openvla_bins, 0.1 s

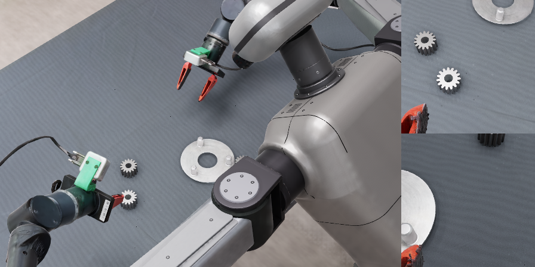R -22 -109 1540, -47 88 1, -82 -44 36, 59. L -187 115 1196, 38 -11 92, 87 38 -31, 61. Camera 1247, 0 -63 -78

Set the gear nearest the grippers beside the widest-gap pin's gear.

128 128 128 128 128 128 158 129 126 144 124 137 140 159
